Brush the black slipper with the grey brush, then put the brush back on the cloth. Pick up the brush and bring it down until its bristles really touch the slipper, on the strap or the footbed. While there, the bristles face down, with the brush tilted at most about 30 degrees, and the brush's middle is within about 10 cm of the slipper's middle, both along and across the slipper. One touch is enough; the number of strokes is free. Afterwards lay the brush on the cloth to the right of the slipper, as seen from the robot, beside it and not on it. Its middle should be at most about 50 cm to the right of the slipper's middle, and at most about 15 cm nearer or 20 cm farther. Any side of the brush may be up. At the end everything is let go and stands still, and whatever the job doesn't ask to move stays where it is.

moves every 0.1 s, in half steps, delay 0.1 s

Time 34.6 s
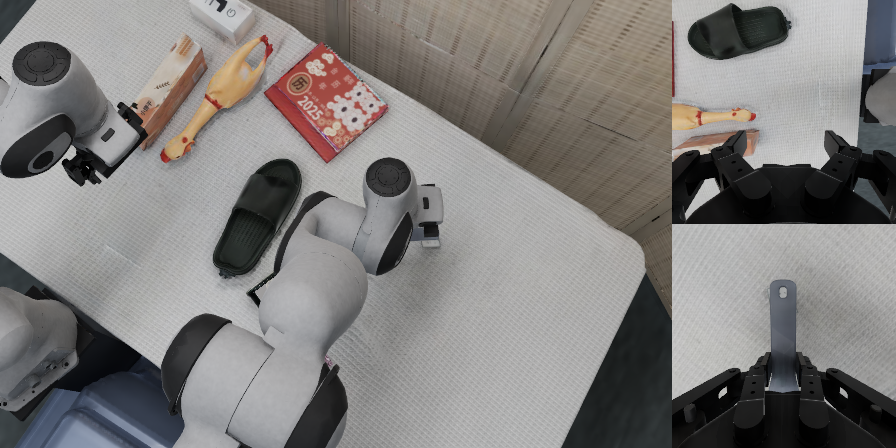C574 R532838340511599500503500400026e480705259 L410784358498600501438500422085e338697266

R439524495
R447528495
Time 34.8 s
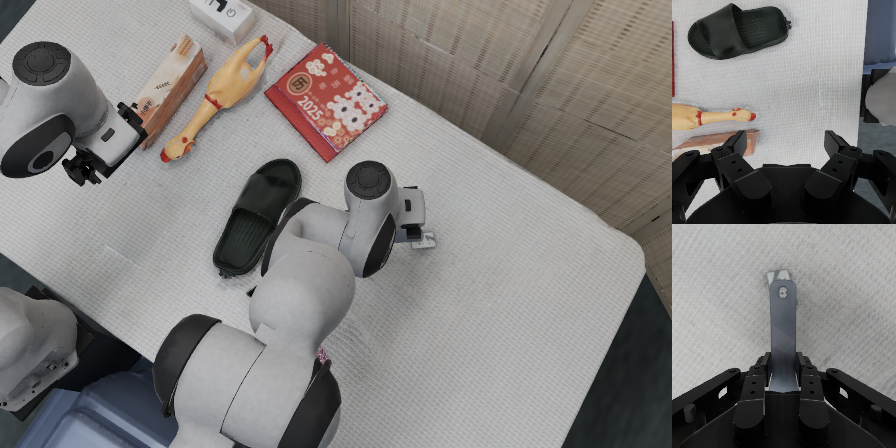C574 R525841340512599500503500400026e479705259 L410784358498600501438500422085e338697266

R466530496
R480532498
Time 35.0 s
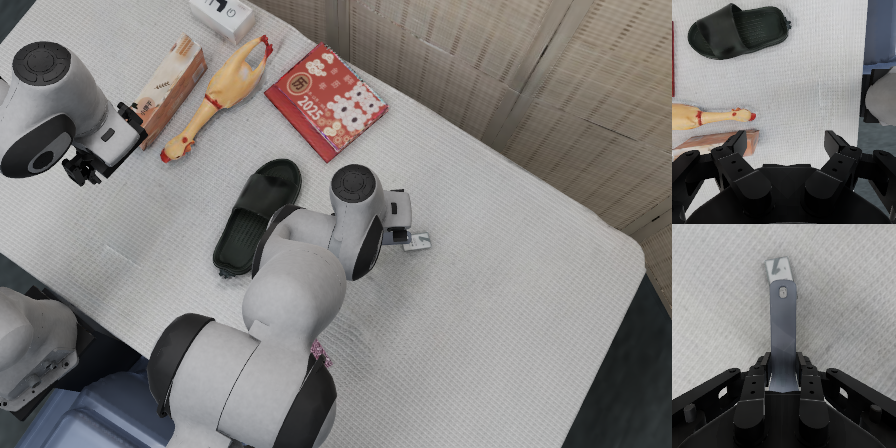C574 R520844340512599500503500400026e478705260 L410784358498600501438500422085e338697266

R494524500
R498516499
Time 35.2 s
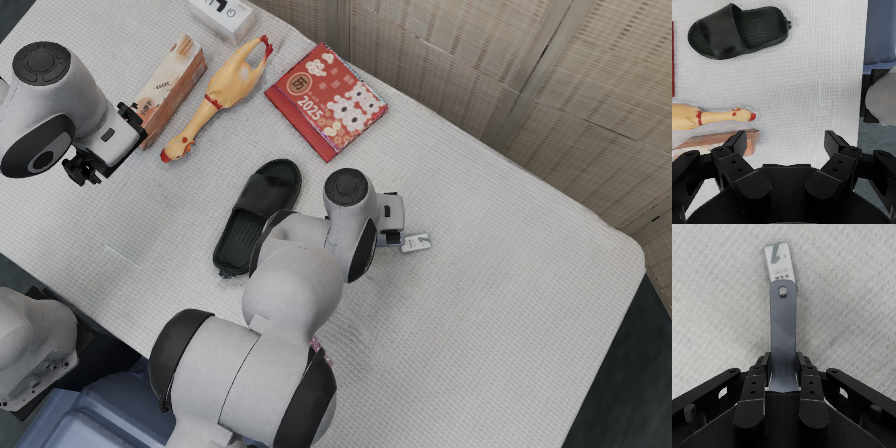C574 R518847339511599500503500400026e478706262 L410784358498600501438500422085e338697266

R498506499501500498529
R500502500501500498529
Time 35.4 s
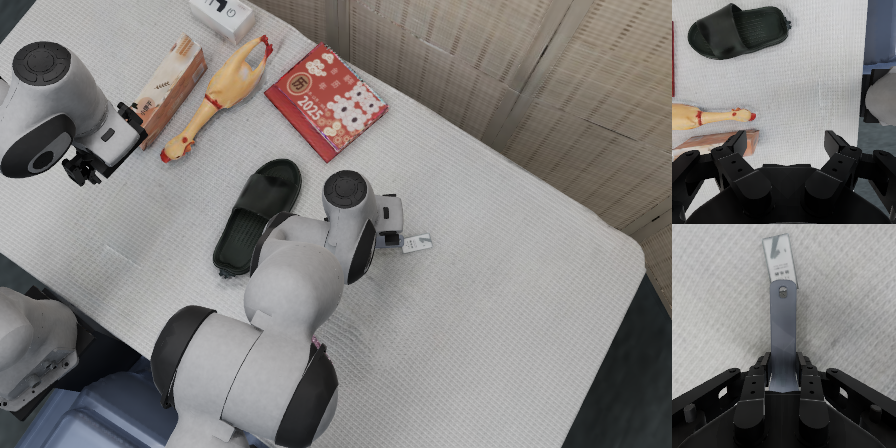C574 R518849339512599500503500400026e478707263 L410784358498600501438500422085e338697266

R500502500501500498529
R501500498501500498521
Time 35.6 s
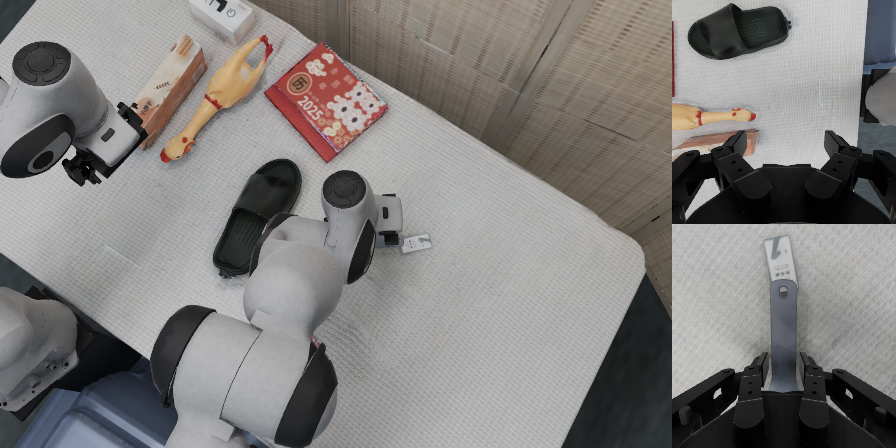C574 R518849340512599500503500400039e478707263 L410784358498600501438500422085e338697266

R501498498501500498512
hold
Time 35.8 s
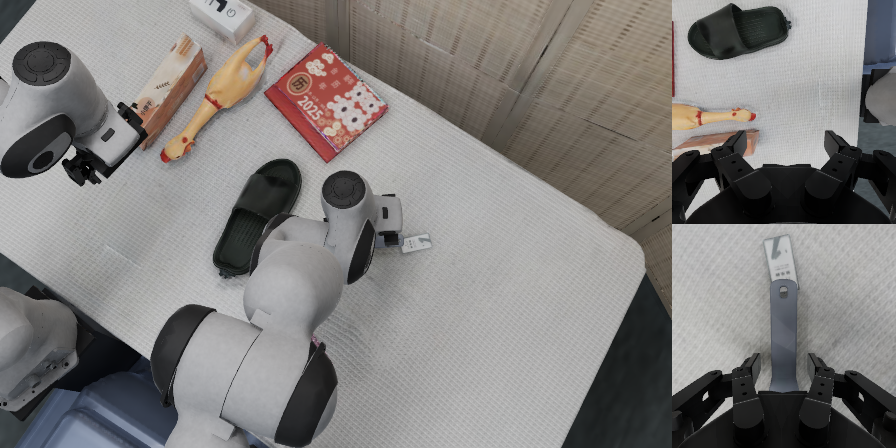C574 R518849340512599500504500400054e478707263 L410784358498600501438500422085e338697266

hold
hold
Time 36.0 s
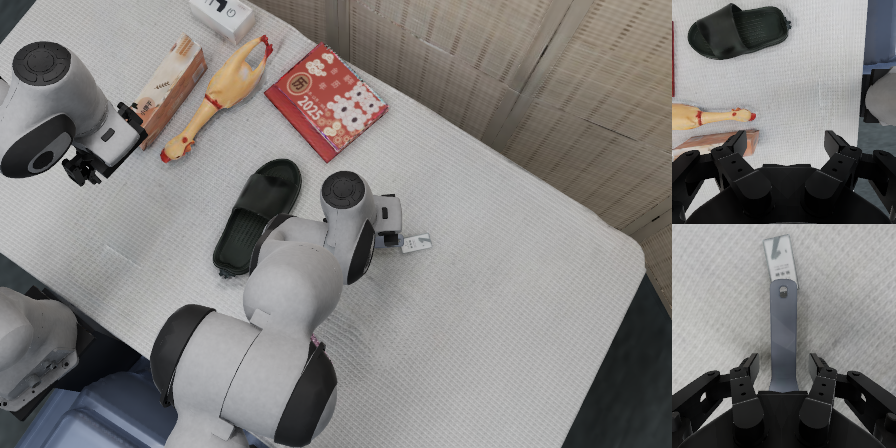C574 R518849340513599500503500400055e478707263 L410784358498600501438500422085e338697266

hold
hold
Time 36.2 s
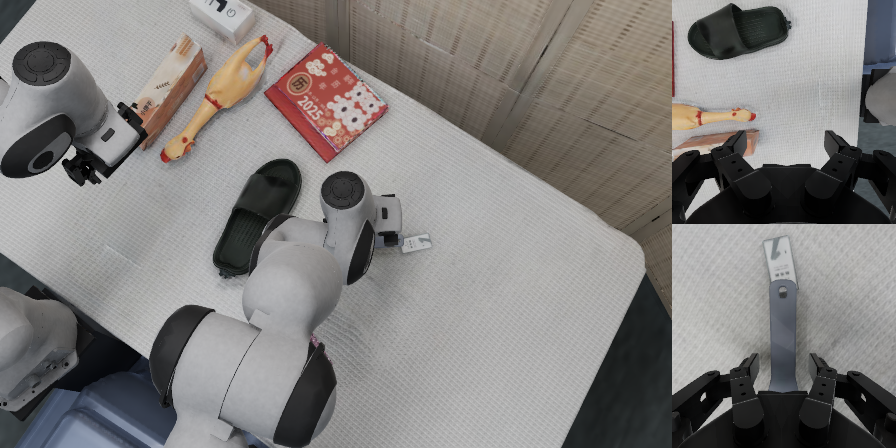C574 R518849339513599500503500400055e478707263 L410784358498600501438500422085e338697266

R500480500500500500530
R502458501500500500530
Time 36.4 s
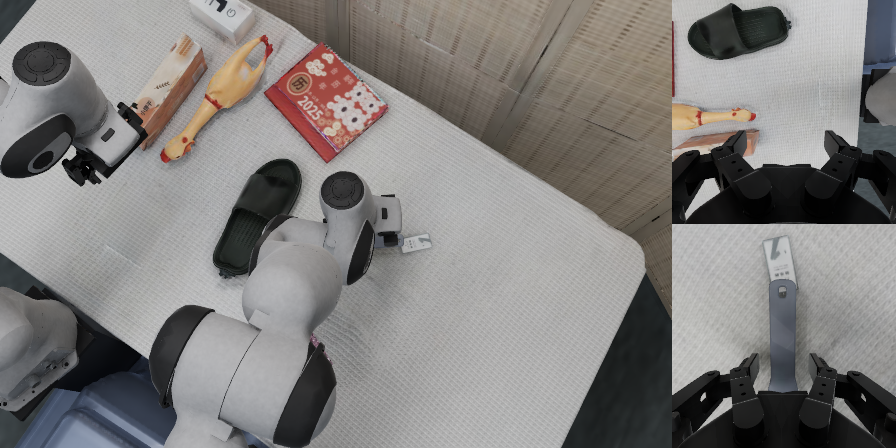C574 R518849339513599501503500400056e477706262 L410784358498600501438500422085e338697266

R501422498498500499527
R497402497498500501518
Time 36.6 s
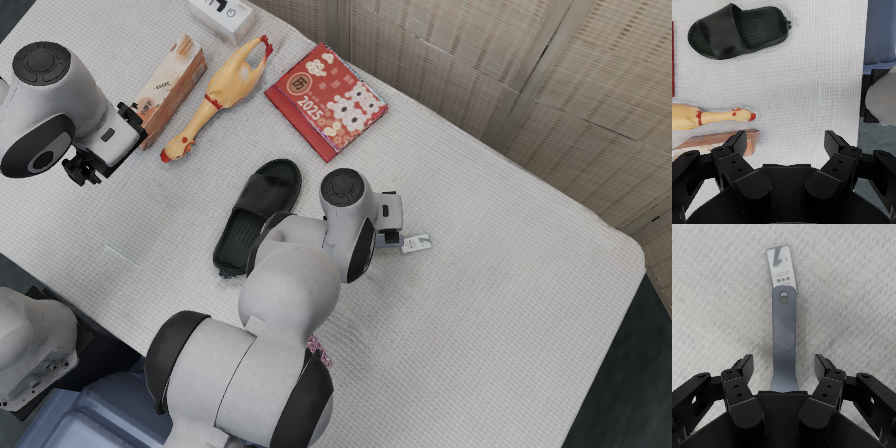C574 R518843340514599501503500400071e476704259 L410784358498600501438500422085e338697266

R494404498499500502510
R496418499
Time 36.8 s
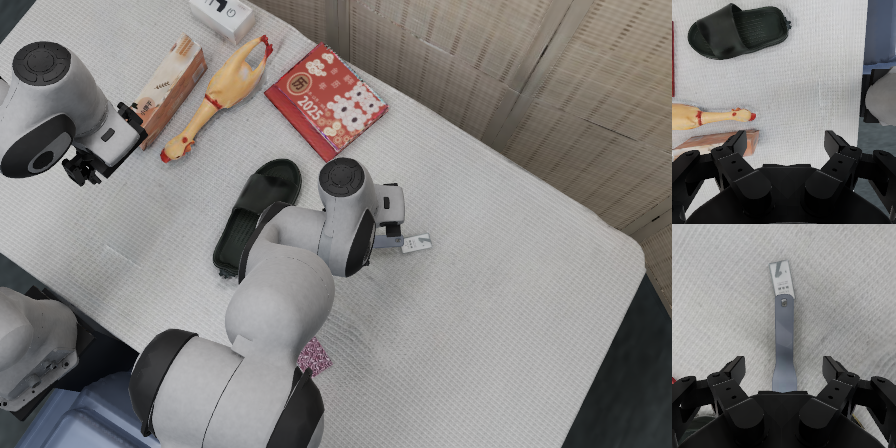C574 R518832340514599500503500400084e474700254 L410784358498600501438500422085e338697266

R499448498
R499464498
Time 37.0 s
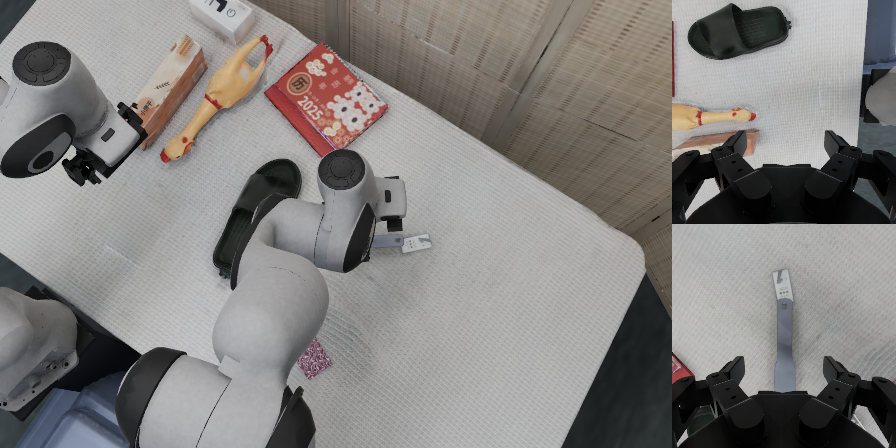C574 R518824340514599501503500400085e472697249 L410784358498600501438500422085e338697266

R498484499
R498496501
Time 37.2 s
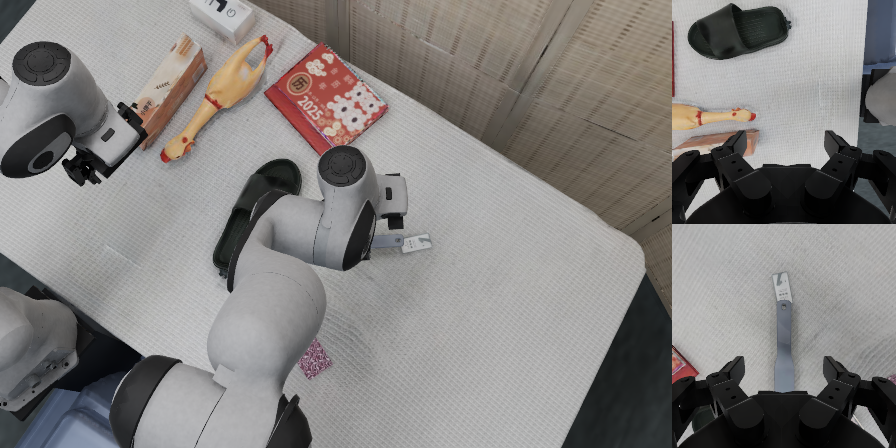C574 R518821339514599501503500400085e471696247 L410784358498600501438500422085e338697266

hold
hold
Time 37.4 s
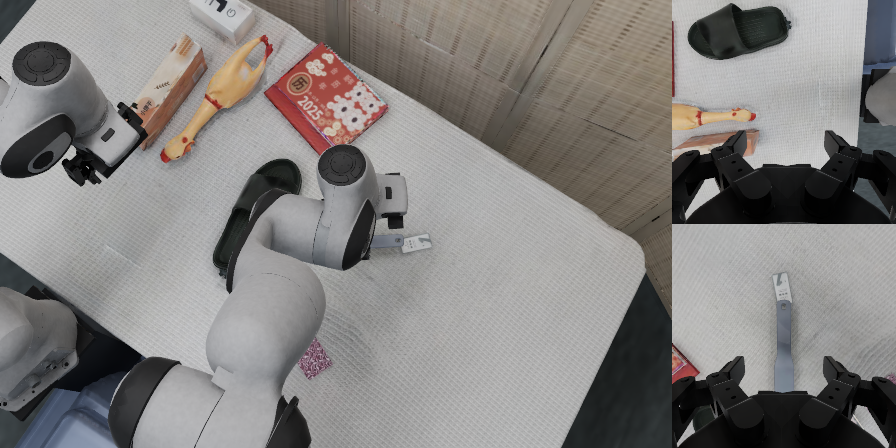C574 R518821339514599501503500400085e471696247 L410784358498600501438500422085e338697266

hold
hold
hold
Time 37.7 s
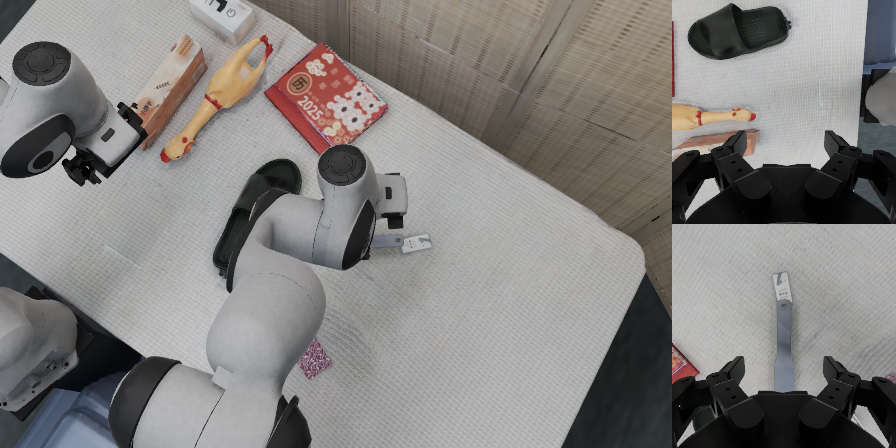C574 R518821339513599501503500400085e471696247 L410784358498600501438500422085e338697266

hold
hold
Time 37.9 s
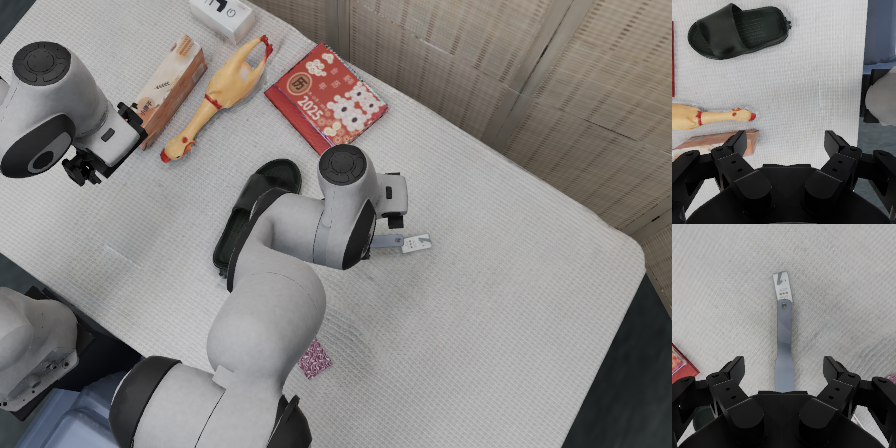C574 R518821340513599500503500400085e471696247 L410784358498600501438500422085e338697266

hold
hold
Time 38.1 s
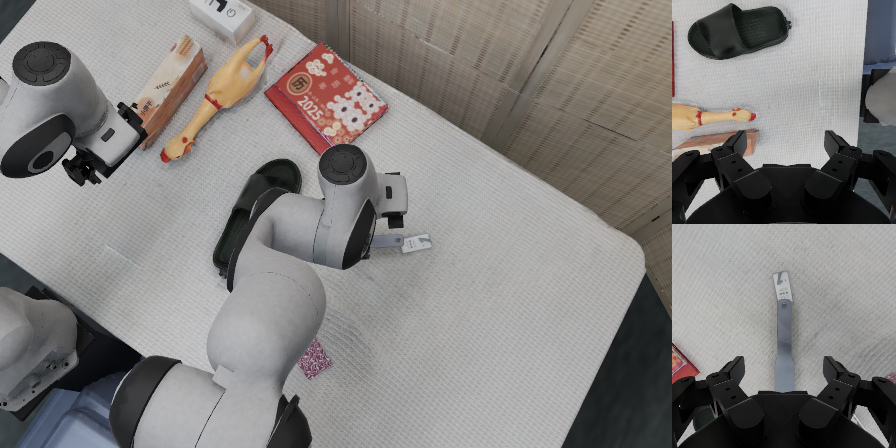C574 R518821340513599500503500400085e471696247 L410784358498600501438500422085e338697266

hold
hold
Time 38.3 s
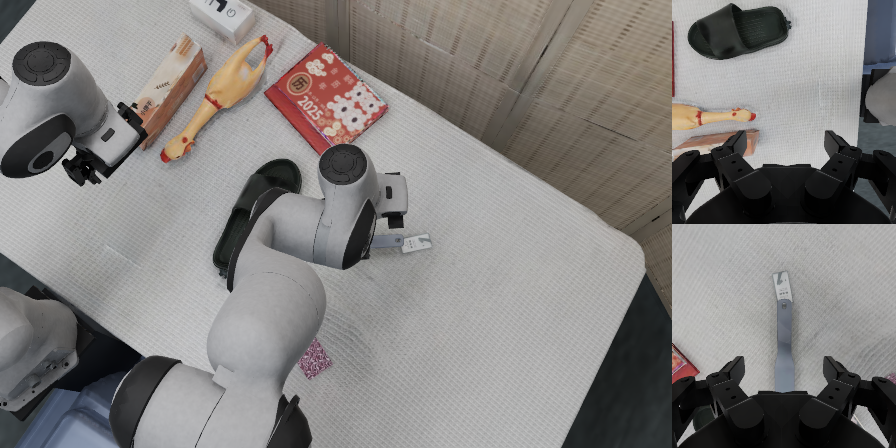C574 R518821340513599500503500400085e471696247 L410784358498600501438500422085e338697266

hold
hold
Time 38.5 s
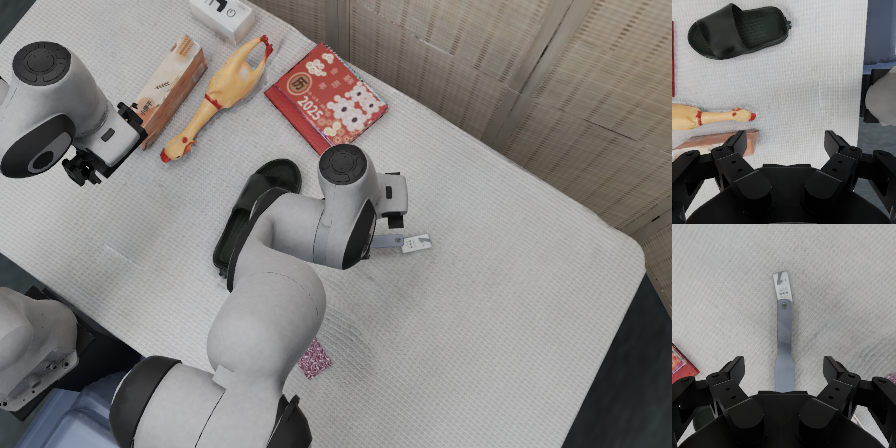C574 R518821340513599500503500400085e471696247 L410784358498600501438500422085e338697266

hold
hold
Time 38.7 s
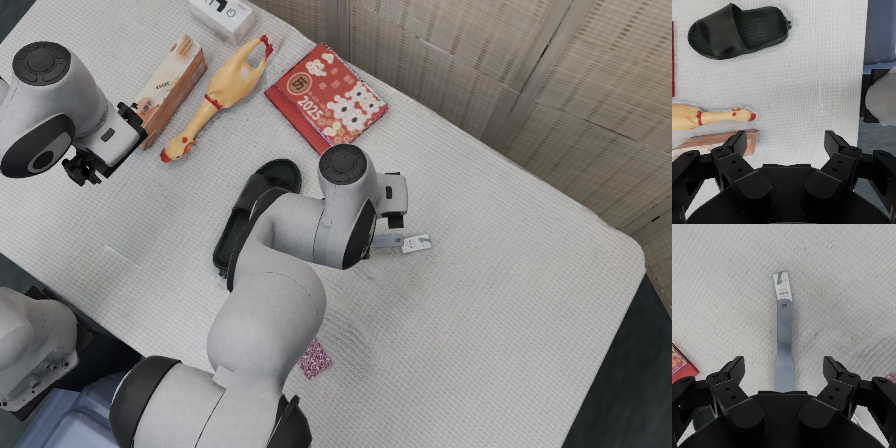C574 R518821340513599500503500400085e471696247 L410784358498600501438500422085e338697266

hold
hold
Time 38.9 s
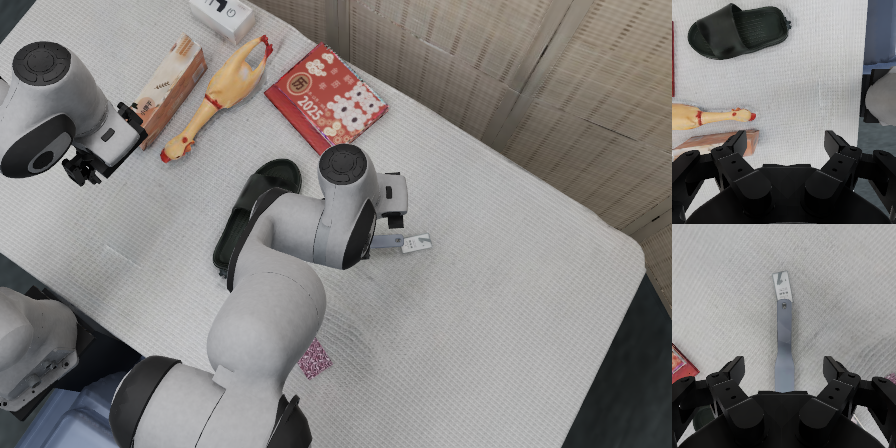C574 R518821340513599500503500400085e471696247 L410784358498600501438500422085e338697266

done
